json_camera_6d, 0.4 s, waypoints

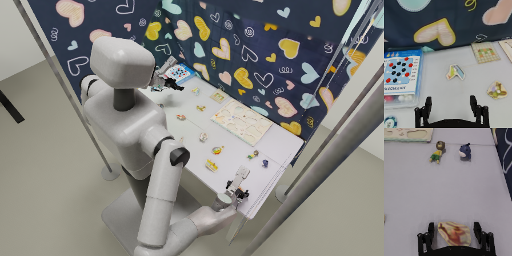R 219 279 1164, 45 -7 89, 80 48 -36, 70. L -80 -252 1436, 61 -5 79, 63 64 -45, 70. Camera 1118, 0 -60 -80
{"right": {"position": [0.219, 0.279, 1.164], "rotation": [0.403, -0.873, -0.275, 0.796, 0.482, -0.365], "gripper": 0.070}, "left": {"position": [-0.080, -0.252, 1.436], "rotation": [0.479, -0.770, -0.423, 0.628, 0.637, -0.448], "gripper": 0.070}}

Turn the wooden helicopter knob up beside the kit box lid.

{"right": {"position": [0.220, 0.282, 1.170], "rotation": [0.408, -0.870, -0.276, 0.792, 0.488, -0.368], "gripper": 0.067}, "left": {"position": [-0.080, -0.252, 1.436], "rotation": [0.478, -0.770, -0.422, 0.628, 0.636, -0.448], "gripper": 0.070}}
